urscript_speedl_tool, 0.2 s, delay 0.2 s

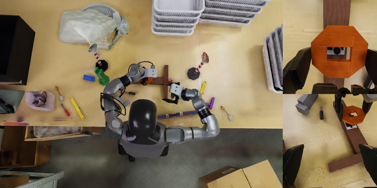R 137 1197 274, -79 57 22, 29 4 96, 81. L 29 1270 375, 33 94 -2, -5 -1 -100, 70. Camera 1340, 0 98 22, 100 0 0

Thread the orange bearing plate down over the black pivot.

speedl(in_tool([0.000, 0.000, 0.000, 0.00, 0.00, 0.00]), a=5) # right
rq_move(0) # right
speedl(in_tool([-0.010, 0.006, 0.035, 0.00, 0.00, 0.00]), a=5) # left
rq_move(165) # left
